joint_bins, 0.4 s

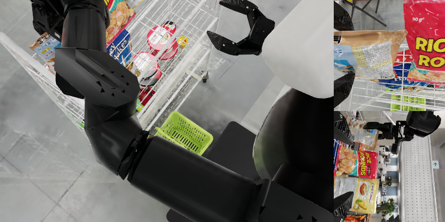R joints 50 -5 2 -135 -1 -16 10, 348 -171 226, 97 22 10, 22 -98 3, 90. L joints -97 8 -111 -59 23 50 -59, 640 109 156, 23 12 -97, -97 -2 -23, 74. Camera 137 309 988, 18 -26 -95, -81 -58 0

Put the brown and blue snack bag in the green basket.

139 90 123 116 103 152 122 255 115 153 139 58 131 170 135 94
